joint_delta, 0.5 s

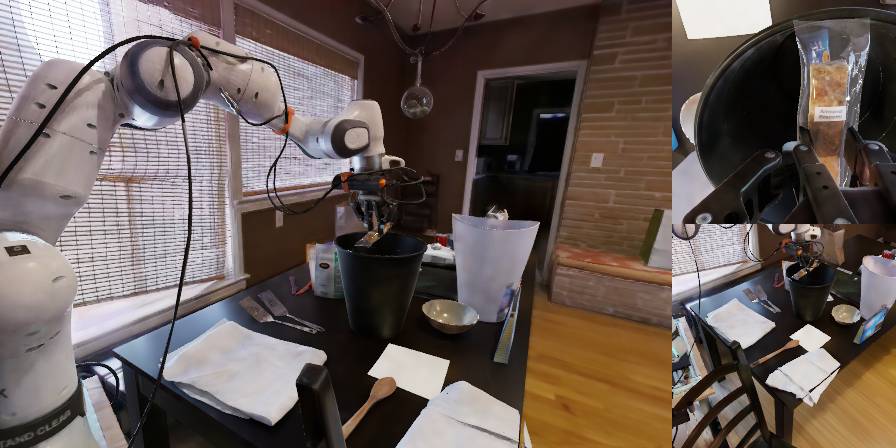R joints 10 24 -17 -87 7 122 -18, 727 -55 318, 19 -3 -98, -18 98 -6, 27. Camera 13 -596 538, 70 68 -22, 70 -71 2

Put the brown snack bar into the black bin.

R491605522531536579499473
